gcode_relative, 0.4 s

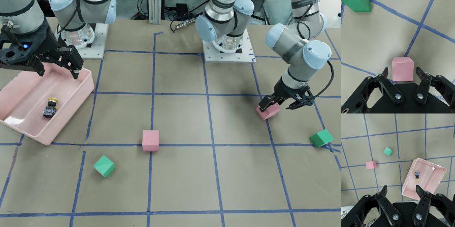R 482 -242 323, -4 1 -100, -8 -100 0, 87. L 400 482 46, 0 0 -100, 41 -91 0, 87. Camera 865 17 797, -49 6 -87, 2 100 6

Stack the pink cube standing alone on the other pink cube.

T1 G91 G1 X0.0 Y0.0 Z0.0 A0.0 B0.0 C0.0 S87.2
T2 G91 G1 X0.0 Y0.0 Z-2.5 A0.0 B0.0 C0.0 S47.6
